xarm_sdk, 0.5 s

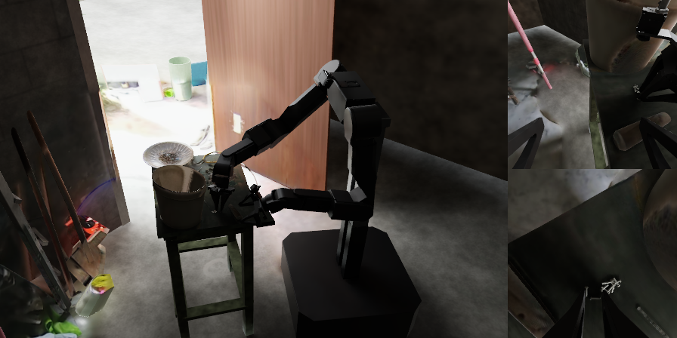R 534 107 16, 16 41 -90, 93 -36 0, 17. L 445 216 74, 93 -3 -38, -3 -100 2, 99. Camera 542 1570 1211, -9 -82 -56, -99 11 0
right.set_servo_cartesian([533.9, 106.8, 15.6, 179.9, -26.3, 68.8])
right.set_gripper_position(147)
left.set_servo_cartesian([444.9, 216.0, 74.3, 176.3, -67.8, 1.9])
left.set_gripper_position(841)

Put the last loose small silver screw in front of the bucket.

right.set_servo_cartesian([522.1, 85.9, 36.9, 179.7, -26.0, 69.2])
right.set_gripper_position(204)
